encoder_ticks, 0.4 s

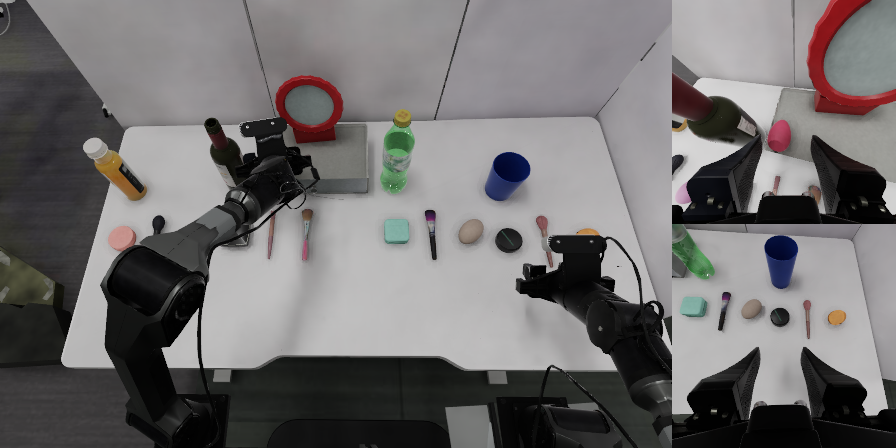R joints -4 59 -27 4 28 -8, 251 -318 141, 61 1 -79, 2 -100 -1, 52. L joints -26 113 -81 55 39 -76, 492 186 132, 66 22 -72, 22 -97 -9, 63. Camera 0 9 854, 43 5 -90, 2 -100 -5
2006,2722,1740,2089,2364,1957,52,1752,3334,1127,2670,2497,1186,63

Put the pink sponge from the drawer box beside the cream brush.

2006,2722,1740,2089,2364,1957,53,1754,3325,1141,2680,2514,1172,63
